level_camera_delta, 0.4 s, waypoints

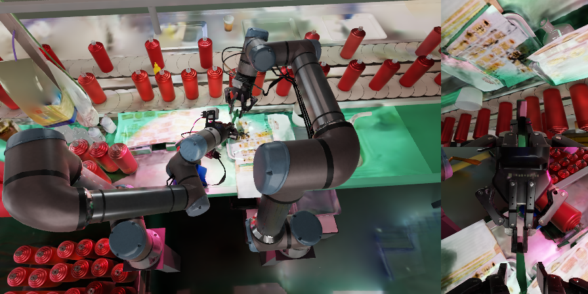R 57 772 628, -21 91 -37, -87 0 50, 40. L 34 803 586, 42 57 70, -86 0 51, 11. Camera 1072, -1 86 52, 100 1 0

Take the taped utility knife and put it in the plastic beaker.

R498514494500500500496 L500500500500500500489
